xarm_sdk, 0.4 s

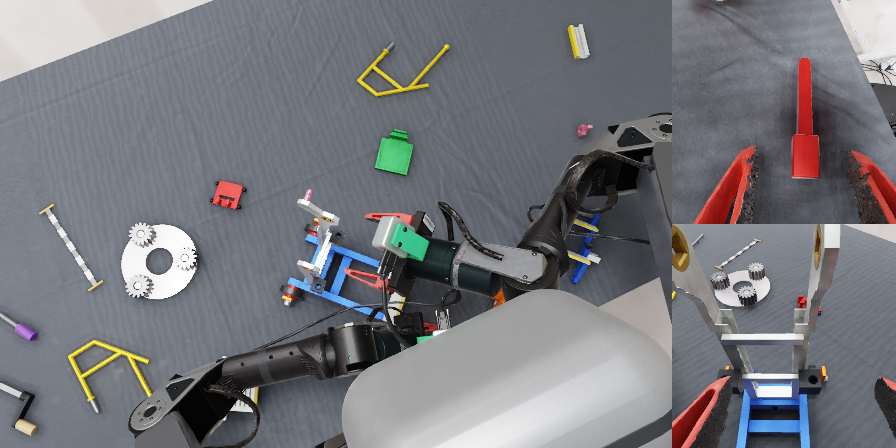R 322 -32 213, 64 59 -49, 68 -73 -1, 79. L 142 -84 21, -26 -59 -77, -94 35 4, 46. Camera 217 68 923, 21 -10 -97, -44 -90 0
right.set_servo_cartesian([322.3, -31.7, 213.3, -179.4, -60.6, 42.3])
right.set_gripper_position(748)
left.set_servo_cartesian([142.5, -83.9, 21.3, 176.8, -39.9, -108.6])
left.set_gripper_position(431)

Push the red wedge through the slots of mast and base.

right.set_servo_cartesian([322.2, -31.7, 213.1, -179.3, -60.6, 42.3])
right.set_gripper_position(743)
left.set_servo_cartesian([141.1, -86.6, 17.8, 176.8, -39.9, -108.5])
left.set_gripper_position(420)
